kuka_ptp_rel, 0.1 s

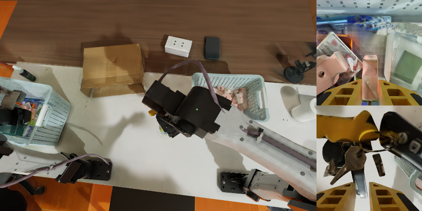R joints 61 97 92 -76 5 23, 179 -18 189, 16 12 -98, 61 -79 1, 13. L joints 64 105 70 -50 19 68, 195 595 50, 31 -7 -95, -9 -100 5, 15. Camera 53 0 719, 31 6 -95, 8 -100 -4

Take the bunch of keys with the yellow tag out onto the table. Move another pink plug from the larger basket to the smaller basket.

R: PTP_REL {A1 1.51, A2 1.61, A3 1.59, A4 -0.58, A5 0.98, A6 3.75}
R: GRIP(0.0)
L: PTP_REL {A1 0.61, A2 -0.90, A3 2.11, A4 -3.22, A5 -0.04, A6 0.56}
L: GRIP(0.0)
